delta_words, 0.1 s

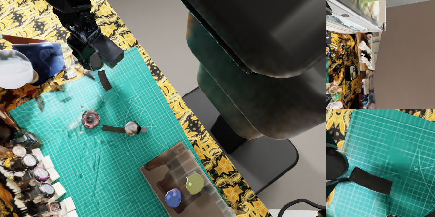R -202 761 409, 0 100 -2, -66 -1 -75, 45. L 58 535 -144, -86 23 -45, -46 1 89, 107. Camera 830, 0 95 32, 100 0 0

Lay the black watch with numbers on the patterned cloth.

R down 4 away 42 tipaway 1 ccw 4 close 45
